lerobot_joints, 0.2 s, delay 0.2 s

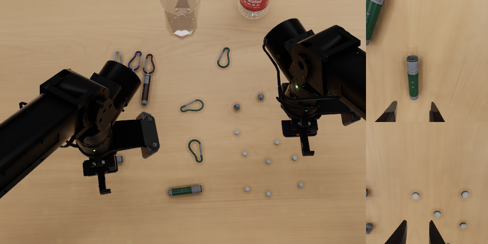R joints 27 102 75 -60 2 115, 293 -160 56, 0 0 -100, -100 -1 0, 17. L joints -30 92 63 -61 -5 51, 238 182 57, 0 8 -100, -99 -15 -1, 27. Camera 0 2 864, 35 4 -94, -2 -100 -5
{"right_j1.pos": 27.3, "right_j2.pos": 102.0, "right_j3.pos": 74.7, "right_j4.pos": -59.6, "right_j5.pos": 2.2, "right_j6.pos": 115.3, "right_grip.pos": 19, "left_j1.pos": -29.8, "left_j2.pos": 92.3, "left_j3.pos": 62.9, "left_j4.pos": -60.9, "left_j5.pos": -4.9, "left_j6.pos": 50.8, "left_grip.pos": 30}

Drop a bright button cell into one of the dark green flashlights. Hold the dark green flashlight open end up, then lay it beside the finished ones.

{"right_j1.pos": 27.5, "right_j2.pos": 102.8, "right_j3.pos": 74.1, "right_j4.pos": -58.8, "right_j5.pos": 2.1, "right_j6.pos": 116.4, "right_grip.pos": 19, "left_j1.pos": -29.9, "left_j2.pos": 92.4, "left_j3.pos": 62.9, "left_j4.pos": -61.5, "left_j5.pos": -5.0, "left_j6.pos": 50.9, "left_grip.pos": 30}
